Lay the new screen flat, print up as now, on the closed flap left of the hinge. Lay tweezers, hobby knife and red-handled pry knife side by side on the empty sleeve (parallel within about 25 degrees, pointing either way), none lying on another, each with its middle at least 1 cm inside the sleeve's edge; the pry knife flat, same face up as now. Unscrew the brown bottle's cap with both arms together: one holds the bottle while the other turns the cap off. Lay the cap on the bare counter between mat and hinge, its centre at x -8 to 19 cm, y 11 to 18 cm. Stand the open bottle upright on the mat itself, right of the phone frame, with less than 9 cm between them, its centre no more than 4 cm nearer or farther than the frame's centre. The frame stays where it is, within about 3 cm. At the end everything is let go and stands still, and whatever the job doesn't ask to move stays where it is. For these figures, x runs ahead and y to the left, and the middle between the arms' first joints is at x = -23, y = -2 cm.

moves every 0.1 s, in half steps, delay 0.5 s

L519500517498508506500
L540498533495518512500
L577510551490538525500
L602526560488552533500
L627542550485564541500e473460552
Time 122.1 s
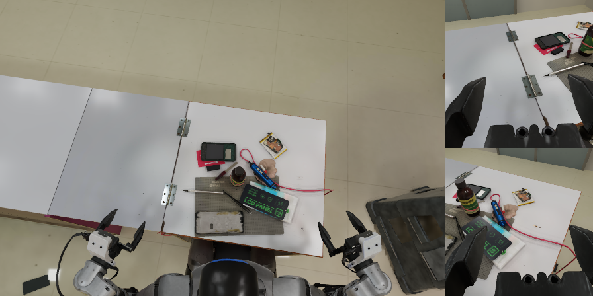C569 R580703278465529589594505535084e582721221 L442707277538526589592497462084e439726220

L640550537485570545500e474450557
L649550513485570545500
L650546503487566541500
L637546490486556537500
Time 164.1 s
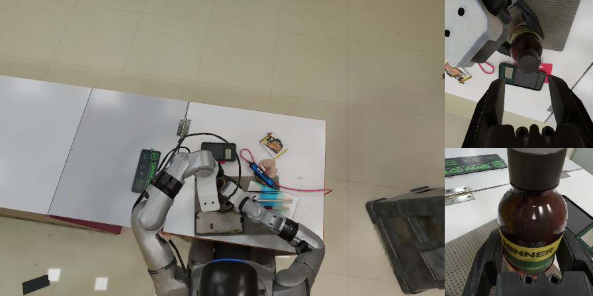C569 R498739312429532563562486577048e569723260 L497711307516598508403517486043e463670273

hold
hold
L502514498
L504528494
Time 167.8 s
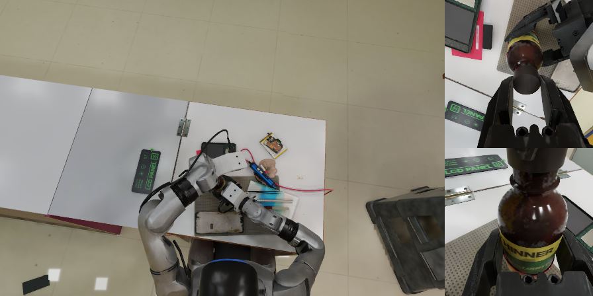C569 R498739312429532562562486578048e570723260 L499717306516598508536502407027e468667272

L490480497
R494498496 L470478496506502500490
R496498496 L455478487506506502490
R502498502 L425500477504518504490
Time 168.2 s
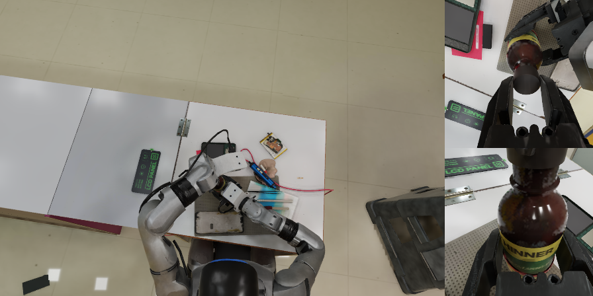C569 R498739312429532563562486577048e570723260 L499716306515599507536501407027e468666271

R507498508 L410522472501528508490
R521498515 L396558467501538510490
R533500522498502502490 L398580466503548512490
R556488507498504504490 L414602465503552514490e423558475
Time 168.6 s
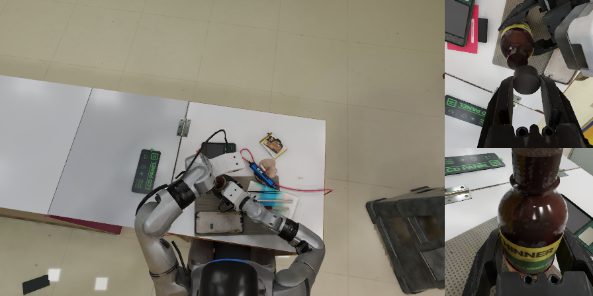C569 R498739313430532563562485577048e570723259 L496713303516599505536499407027e465665269

R573480492498504506490 L430612468503554518490e443560484
R577468459498504508490 L465606482505552518490
R564452432497504512490 L492592498509548517490
R554454409497504514490 L517576511507536512490
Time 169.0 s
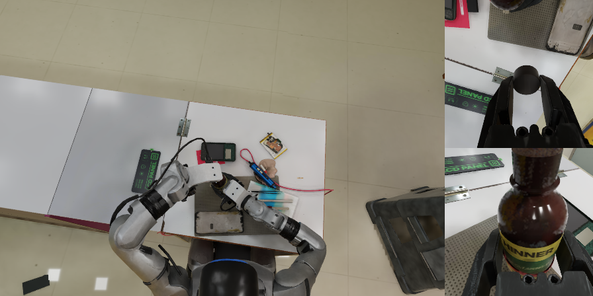C569 R500739314429532563562485577048e571722259 L479717298515599502523499403027e452666263

R544460401497504516490e548468397 L529560522507526508490
R541478396497502520490e535468386 L530536528506516502490
R542490400499502520490 L524520532508508500490
R547506415503502514490 L518510529508504497490
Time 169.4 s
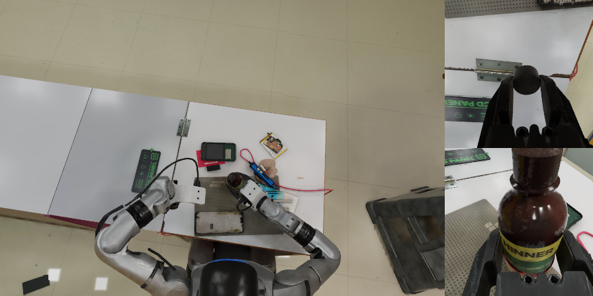C569 R514736312431532565565487575048e580718251 L467736291505600497496497400027e442675261

R545516425503500514490 L515510523506502496490
R533526452503500510490 L511512517504502496490
R524538473 L511514513506502496490
R509534489 L509514511506502496490
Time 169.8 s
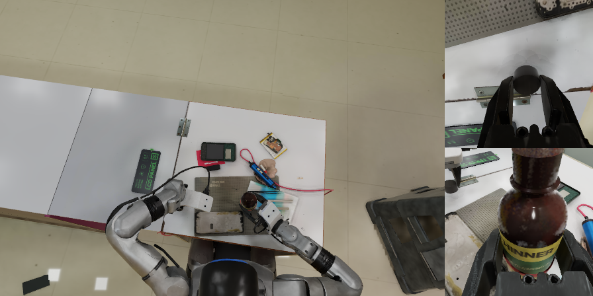C569 R524734294432530566569497572048e588712233 L471747293498600496482496402027e447679268

R503536486494498502490 L507510508506502496490
R499526488494498502490 L507506508504502496490
R499520488494500502490 L507502508504502496490
R499518488492500500490 L507500508504502496516
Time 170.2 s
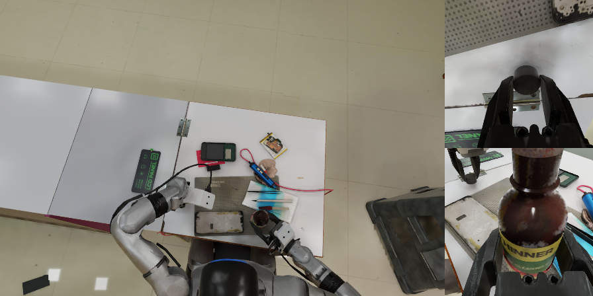C569 R531736283431524568570501571048e589706219 L472749295498600497481497402027e449680270

R499516488492500501490 L507500508504502496516
R499514488492500501525 L508500506504502496512
R499514490492500501525 L508498506
R499512490492500501520 L506498504
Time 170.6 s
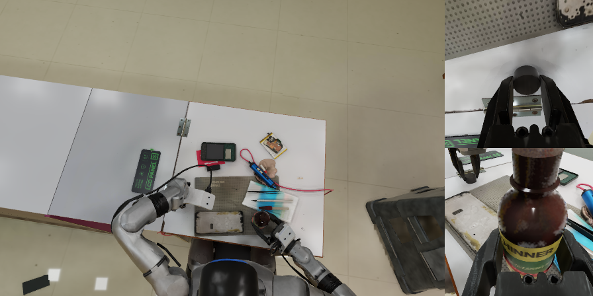C569 R532740283430523568570500572048e588709218 L472751295498600497482497402027e449682270

R499516490492500500500
R501514490492502500500
R500510492
R500506496
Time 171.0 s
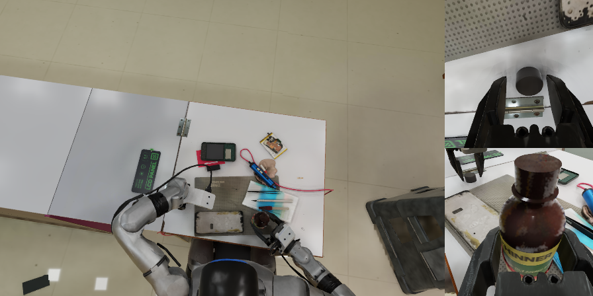C569 R532740283430522568570500572061e588709218 L472751296499600498481498402041e449682271

hold
hold
hold
hold
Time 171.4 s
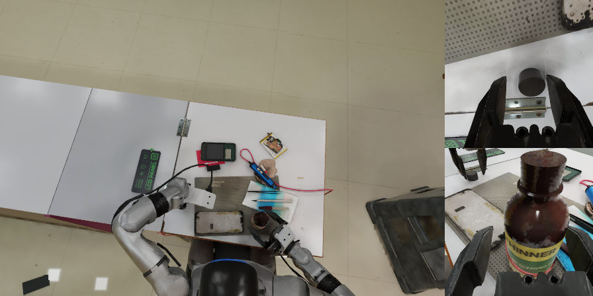C569 R532741282430524567570502572072e588709218 L473751296499600499481499402041e449682271

R506498494 L500492500
R511496489 L500484500
R523488479 L498466500
R534484472 L496452498
R544472465 L490440497
R548464465 L484436497
R546454469506500500500 L478442497500500502519
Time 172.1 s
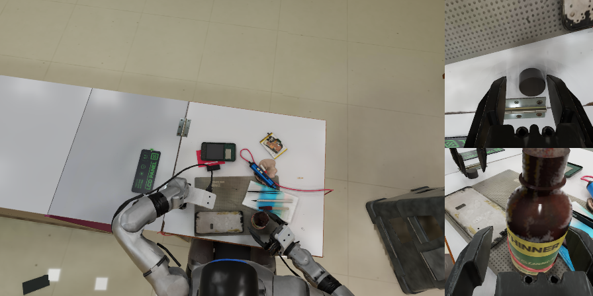C569 R532742281431525567570503571072e588708217 L473751297500600499481499402041e449681270

R542450475508500502500 L472448496498502502519
R531458486508500502500e498454496 L474466496498500502511
R520466495508500500500 L480478499
R512480503506500500500 L488492499
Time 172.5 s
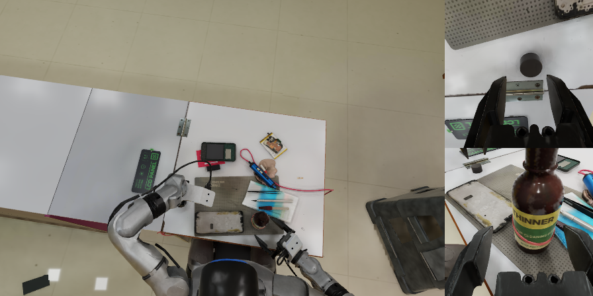C569 R538740274431527567570503571072e589700214 L472742297500600500481500402041e447677267

R506490502 L492496500
R504496502 L496500500
R506500500 L496500500
R506500500
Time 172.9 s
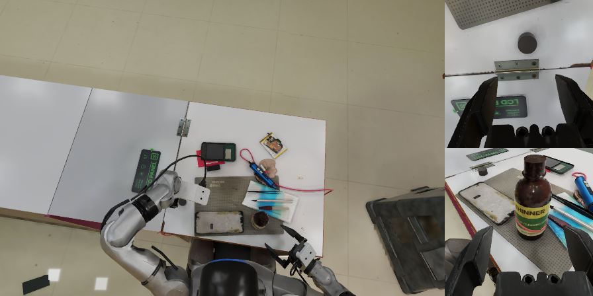C569 R544734269430526567570503572072e589690213 L468733297500600500480500402059e445674263

R506502502 L496500500
R504502502
hold
hold
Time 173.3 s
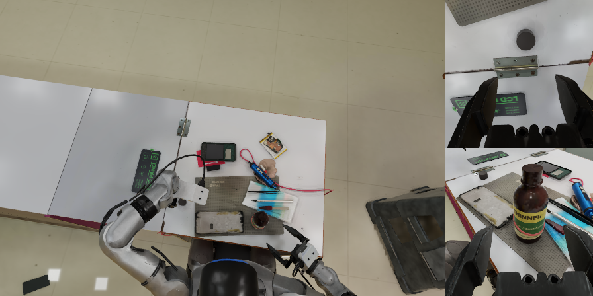C569 R544732269429524567569502572072e589688213 L468732297500600500480500402059e445674262

hold
hold
hold
hold
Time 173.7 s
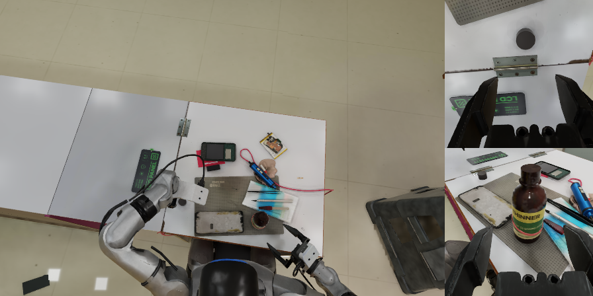C569 R545732269430524567569502572072e589688213 L467732297500600500480500402059e445674262

hold
hold
hold
hold
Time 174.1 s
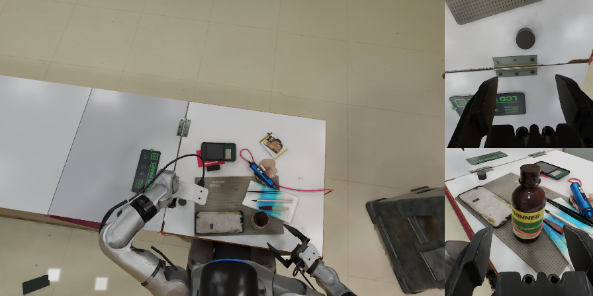C569 R545732269430524567569502572072e589688213 L467732297500600500481500402059e445674262

hold
hold
hold
hold
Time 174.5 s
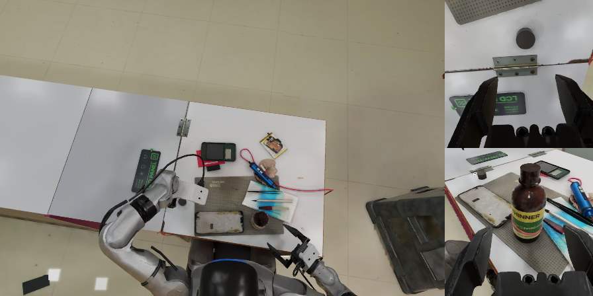C569 R545732269430524567570502572072e589688213 L467732297500600500481500402059e445674262

done
